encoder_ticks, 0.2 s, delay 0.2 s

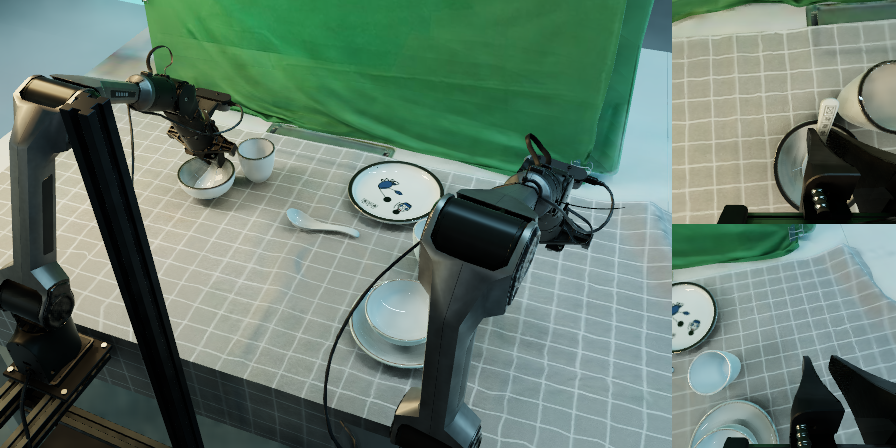R joints -10 93 -59 -2 24 -1, 392 -361 132, 52 -9 -85, -16 -99 0, 27. L joints -3 112 -77 2 33 0, 467 278 60, 42 -1 -91, -5 -100 -1, 17. Camera -417 -340 838, 69 28 -67, 37 -93 0
1929,3102,1380,2022,2325,2034,27,2016,3325,1173,2069,2425,2045,17

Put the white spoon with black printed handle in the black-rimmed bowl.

1929,3102,1380,2022,2325,2034,28,2018,3295,1169,2065,2466,2052,29
